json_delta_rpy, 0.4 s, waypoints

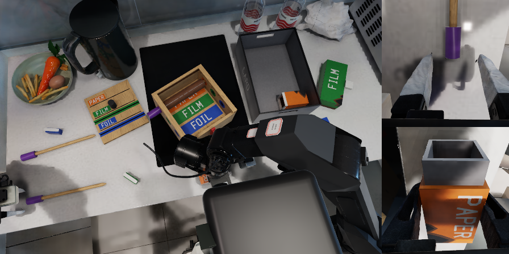R 224 -43 32, -3 -2 -100, -100 -3 3, 46. L 276 493 52, -1 -31 -95, -100 2 0, 43. Camera 162 40 743, 29 -7 -96, -24 -97 0

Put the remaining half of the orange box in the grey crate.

{"right": {"position": {"x": 59.4, "y": -70.7, "z": 107.5}, "rotation": {"roll": 1.5, "pitch": -1.3, "yaw": 26.7}, "grip": 0.00}, "left": {"position": {"x": 0.0, "y": -0.1, "z": -0.1}, "rotation": {"roll": 0.0, "pitch": 0.0, "yaw": 0.1}, "grip": 0.44}}
